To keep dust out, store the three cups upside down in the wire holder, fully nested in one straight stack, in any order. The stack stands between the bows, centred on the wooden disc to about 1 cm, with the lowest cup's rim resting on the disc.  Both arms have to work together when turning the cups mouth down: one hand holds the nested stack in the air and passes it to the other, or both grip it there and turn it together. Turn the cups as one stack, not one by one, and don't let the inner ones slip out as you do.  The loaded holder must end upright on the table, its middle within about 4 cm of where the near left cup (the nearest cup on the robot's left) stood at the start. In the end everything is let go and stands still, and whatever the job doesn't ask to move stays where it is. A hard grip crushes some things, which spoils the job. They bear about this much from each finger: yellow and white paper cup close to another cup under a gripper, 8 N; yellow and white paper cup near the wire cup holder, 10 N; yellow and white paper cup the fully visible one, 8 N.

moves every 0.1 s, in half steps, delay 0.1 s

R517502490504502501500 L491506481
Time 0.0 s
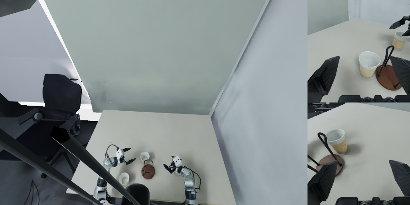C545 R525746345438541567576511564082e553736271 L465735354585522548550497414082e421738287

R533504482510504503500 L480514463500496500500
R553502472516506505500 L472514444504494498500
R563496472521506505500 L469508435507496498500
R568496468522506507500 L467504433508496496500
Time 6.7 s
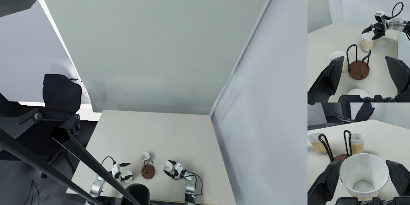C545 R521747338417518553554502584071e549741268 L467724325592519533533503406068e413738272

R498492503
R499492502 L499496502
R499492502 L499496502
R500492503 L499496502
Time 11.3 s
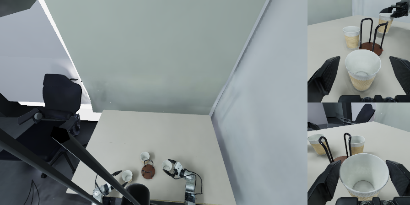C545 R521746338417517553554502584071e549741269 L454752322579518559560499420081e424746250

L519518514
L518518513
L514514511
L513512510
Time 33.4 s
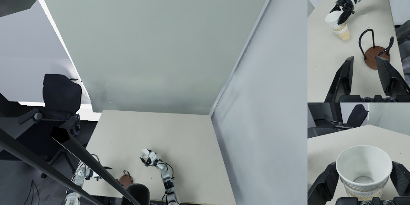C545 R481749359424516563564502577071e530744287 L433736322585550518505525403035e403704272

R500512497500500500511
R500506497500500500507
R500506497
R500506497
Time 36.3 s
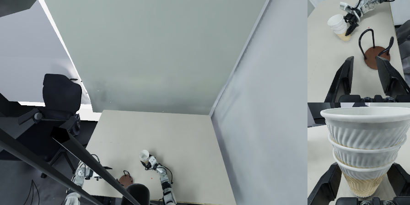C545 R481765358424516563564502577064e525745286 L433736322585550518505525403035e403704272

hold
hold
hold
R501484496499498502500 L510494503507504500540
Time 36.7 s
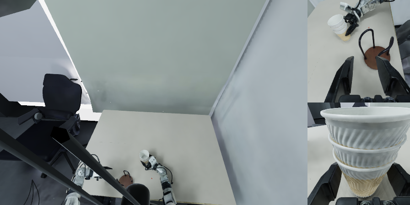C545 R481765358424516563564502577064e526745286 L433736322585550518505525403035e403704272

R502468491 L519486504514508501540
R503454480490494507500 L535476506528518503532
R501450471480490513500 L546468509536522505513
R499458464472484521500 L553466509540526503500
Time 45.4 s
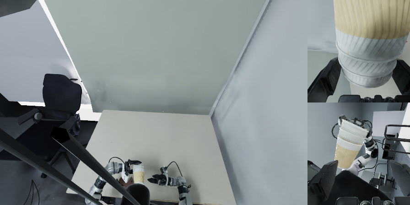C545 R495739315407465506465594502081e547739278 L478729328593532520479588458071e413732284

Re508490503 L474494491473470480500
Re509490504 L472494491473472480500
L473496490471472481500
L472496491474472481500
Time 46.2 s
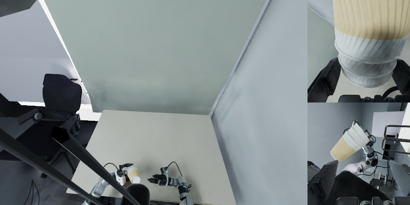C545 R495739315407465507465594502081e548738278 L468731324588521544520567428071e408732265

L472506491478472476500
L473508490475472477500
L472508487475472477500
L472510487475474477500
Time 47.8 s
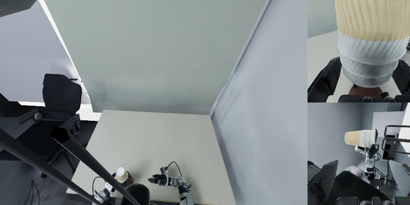C545 R495739315407465507465594502081e548738279 L452738319561514578578505438071e415731238

L493508490490492493500
L499506492494498498500
L502504491
L502504491
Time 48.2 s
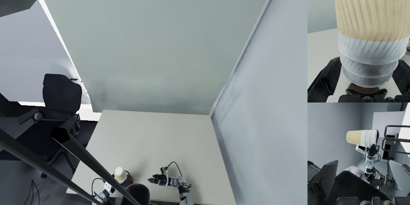C545 R495739315407465507465594502081e548738279 L450738319558514580581500441071e416731237

L502506491
L503506492
L504504495
L502502497
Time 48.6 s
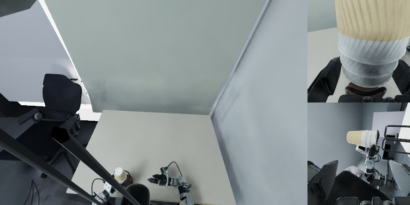C545 R495739315407465507465594502081e548738279 L450739318558515580581500441071e416730236

hold
hold
hold
hold
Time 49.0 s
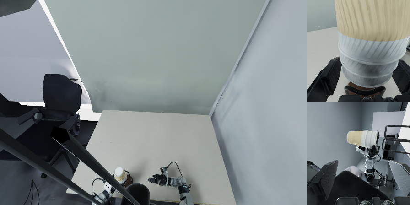C545 R495739315407465507465594502081e548738279 L451739318558516580581499441071e416730237

L504502505
L507506510
L510516517
L509526519
L503534512
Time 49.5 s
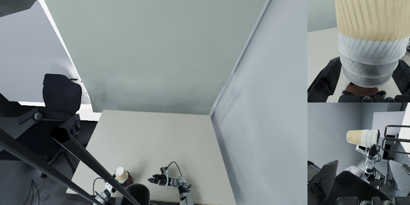C545 R495739315407465507465594502081e548738279 L452740320559515579580500440071e416732238

L499538504
L499538502
L499538502
L499548502
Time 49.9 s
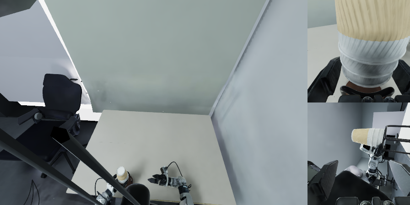C545 R495739315407465507465594502081e548738279 L452747321558516580581499441071e418735239

L499560502
L502574501
L503582500
L502578497
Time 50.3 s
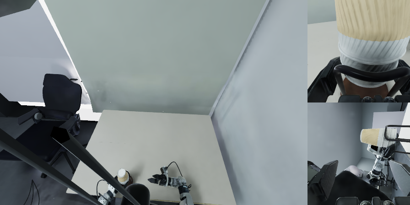C545 R495739315407465507465594502081e548738279 L452758321557516580582499442071e422740240

L502570497
L502556497
L504546498
L503534500
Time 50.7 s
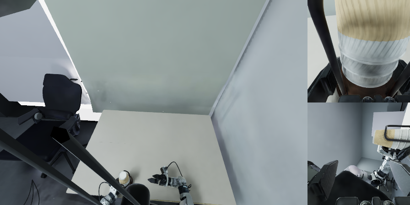C545 R495739315407465507465594502081e548738279 L452769321557516580581499442071e425744242

L503526500
L503514500498502499514
L503506500498502499511
L504502501501500498507
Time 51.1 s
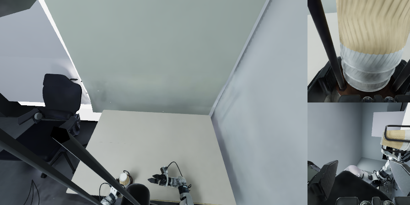C545 R495739315407465507465594502081e548738279 L452772321558516580581499442080e426745243

L504502501
hold
hold
hold
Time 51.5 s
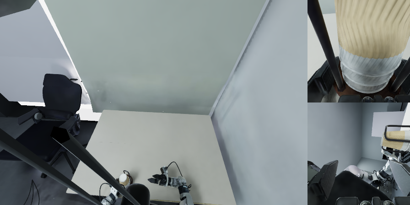C545 R495739315407465507465594502081e548738279 L452772321558516580581499442081e427745243

hold
L496500495
L491496488
L479488475
L469482465
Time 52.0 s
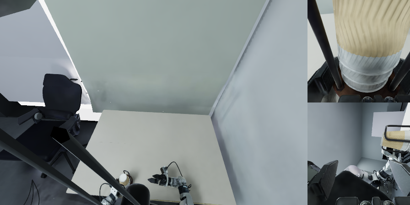C545 R495739315407465507465594502081e548738279 L451772318558517580581499441081e426743242

L459462455
L452450447
L459448455
L467454468
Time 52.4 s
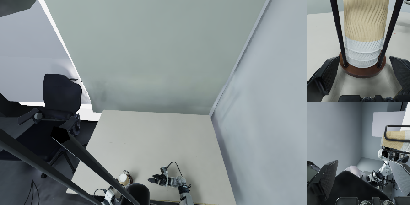C545 R495739315407465507465594502081e548738279 L444767309558517579581499441081e424737236

L481470486
L488482496
L492492501
L493494500
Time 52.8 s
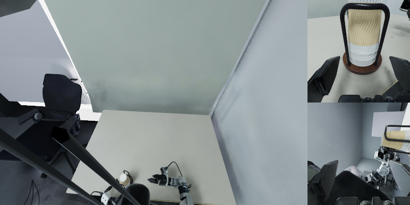C545 R495739315407465507465594502081e548738279 L443763307559515580581499441081e423734233

L493496500
L493498500
L496498499
hold
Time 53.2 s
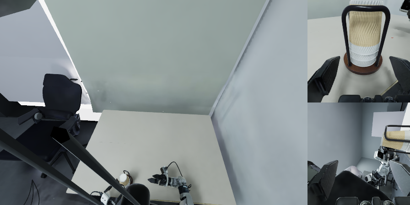C545 R495739315407465507465594502081e548738279 L442763307558515580581500441081e423734233

hold
hold
hold
hold
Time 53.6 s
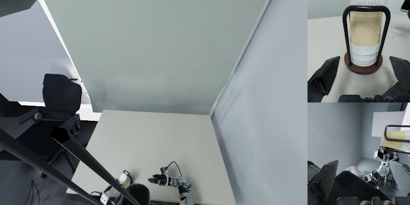C545 R495739315407465507465594502081e548738279 L442763307558515580581500442081e423734233

hold
hold
hold
hold
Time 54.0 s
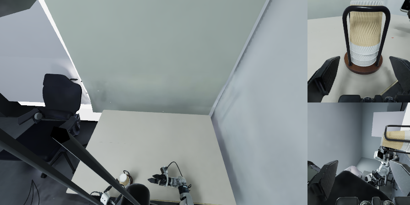C545 R495739315407465507465594502081e548738279 L442763307558515580581500442081e423734233

hold
hold
hold
hold
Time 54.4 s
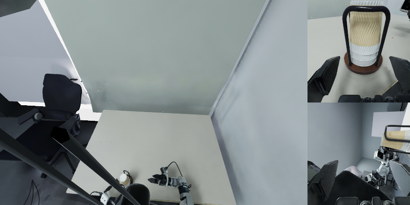C545 R495739315407465507465594502081e548738279 L442763307558515580581500442081e423734233

hold
hold
hold
hold
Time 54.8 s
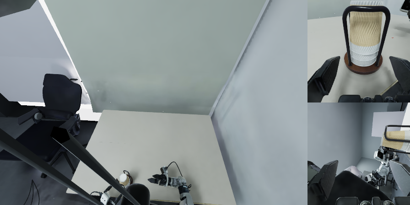C545 R495739315407465507465594502081e548738279 L442763307558515580581500442081e423734233

done
